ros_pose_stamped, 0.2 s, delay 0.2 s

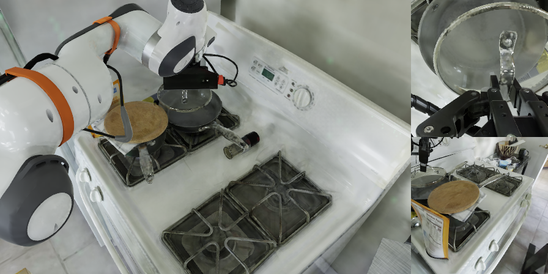R 734 316 182, 18 33 -93, -81 59 5, 17. Camera 288 -301 791, 44 51 -74, 76 -65 0
pose: {position: {x: 0.7336, y: 0.3158, z: 0.1824}, orientation: {x: -0.441, y: 0.876, z: 0.110, w: 0.158}}
gripper: {position: 0.0167}

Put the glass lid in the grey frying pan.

pose: {position: {x: 0.7571, y: 0.3156, z: 0.1944}, orientation: {x: -0.431, y: 0.883, z: 0.088, w: 0.162}}
gripper: {position: 0.0000}
